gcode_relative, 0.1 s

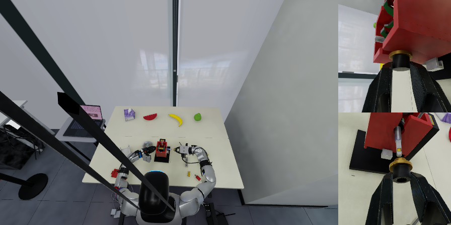R 351 -97 111, 27 84 -46, 92 -8 39, 19. L 363 75 114, 52 -81 -25, -38 4 -92, 19. Camera -76 -66 1005, 67 3 -74, 1 -100 -3

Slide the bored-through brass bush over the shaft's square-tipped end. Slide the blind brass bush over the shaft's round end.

T1 G91 G1 X0.4 Y2.6 Z-1.3 A-0.2 B0.1 C0.0 S0.0
T2 G91 G1 X0.0 Y0.0 Z0.0 A0.0 B0.0 C0.0 S0.0
